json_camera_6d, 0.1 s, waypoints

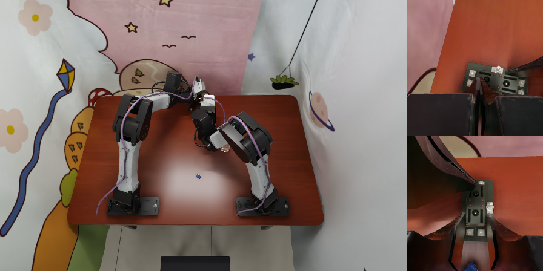R 16 -102 1105, 5 -68 73, 100 3 -5, 28. L 7 -149 1116, 91 3 40, 15 90 -40, 0. Camera 970, -2 -46 -89
{"right": {"position": [0.016, -0.102, 1.105], "rotation": [-0.015, -0.729, -0.685, 0.998, 0.027, -0.050], "gripper": 0.028}, "left": {"position": [0.007, -0.149, 1.116], "rotation": [0.377, -0.425, -0.823, 0.148, 0.905, -0.399], "gripper": 0.000}}

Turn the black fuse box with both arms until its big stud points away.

{"right": {"position": [-0.006, -0.098, 1.101], "rotation": [-0.079, -0.720, -0.689, 0.979, -0.188, 0.084], "gripper": 0.016}, "left": {"position": [-0.006, -0.133, 1.118], "rotation": [0.410, -0.483, -0.774, 0.200, 0.875, -0.441], "gripper": 0.000}}
